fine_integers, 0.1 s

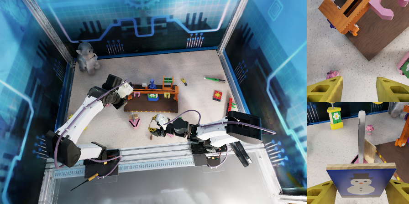R 133 6 119, 42 86 -27, 90 -44 2, 51. L 273 169 176, 41 -14 -90, -75 -61 -24, 34. Camera -185 9 982, 46 -2 -89, -9 -100 -2
13338,632,11901,-17710,-11234,-13590,5105,27261,16869,17593,-26858,13571,-6721,3433

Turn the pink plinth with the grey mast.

13340,628,11893,-17735,-11245,-13574,1027,23188,15423,18667,-26333,17159,-4739,3374
